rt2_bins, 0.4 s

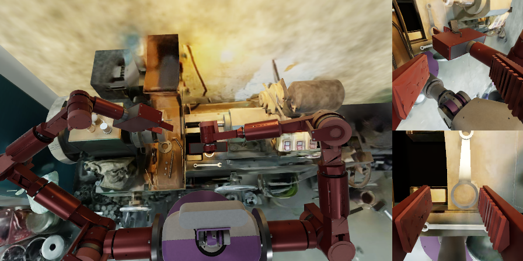R 387 -24 91, 31 -1 -95, 0 -100 1, 41. L 373 142 375, -3 -67 -74, -13 -73 67, 54. Camera 62 32 1105, 38 -1 -92, -5 -100 -1

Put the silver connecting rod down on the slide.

1 128 128 128 128 128 128 139 128 128 128 128 128 128 102
